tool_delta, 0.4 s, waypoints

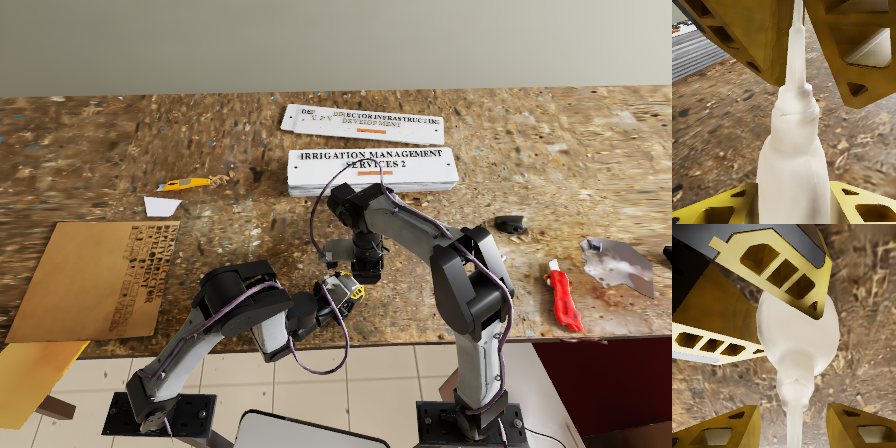R 79 827 442, 8 100 -3, 5 2 100, 29. L 52 880 439, 73 12 67, 66 12 -74, 28. Camera 914, 1 82 57, 100 -1 0

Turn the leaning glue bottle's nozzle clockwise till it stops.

R508498482498507498499 L500500500500500500492
